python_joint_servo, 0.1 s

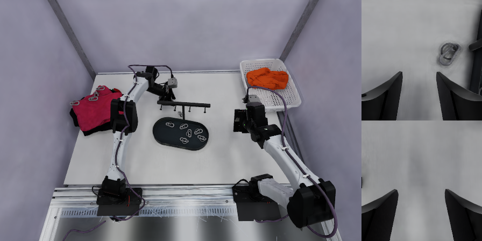R joints 12 59 43 -29 9 8, 286 -264 144, 73 -1 -69, 0 -100 1, 59. L joints -13 147 132 -60 56 68, 491 61 63, -4 -84 -54, -100 1 6, 44. Camera -177 13 955, 52 1 -86, -1 -100 -2
right.servo_j([0.213, 1.034, 0.751, -0.503, 0.162, 0.142])
right.gripper.move(0.059)
left.servo_j([-0.231, 2.569, 2.298, -1.046, 0.978, 1.192])
left.gripper.move(0.044)

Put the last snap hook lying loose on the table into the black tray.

right.gripper.move(0.060)
left.servo_j([-0.274, 2.616, 2.364, -1.155, 0.958, 1.237])
